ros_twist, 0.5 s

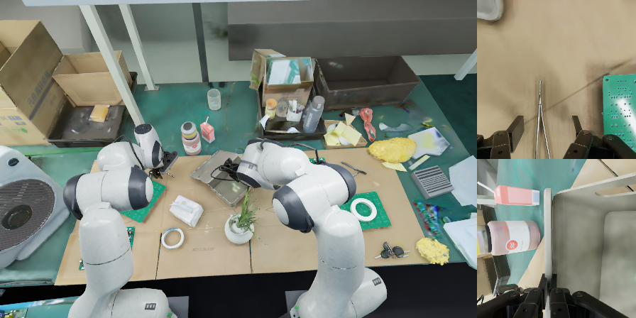R 615 22 98, 55 60 -58, -41 -42 -81, 7. L 651 330 21, 0 -1 -100, -86 51 -1, 60. Camera -84 -9 1210, 56 -3 -83, -5 -100 0

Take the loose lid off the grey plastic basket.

right_twist: {linear: {x: 0.000, y: 0.001, z: 0.000}, angular: {x: 0.00, y: 0.00, z: 0.00}}
right_gripper: {position: 0.000}
left_twist: {linear: {x: 0.000, y: 0.000, z: 0.000}, angular: {x: 0.00, y: 0.00, z: 0.00}}
left_gripper: {position: 0.060}
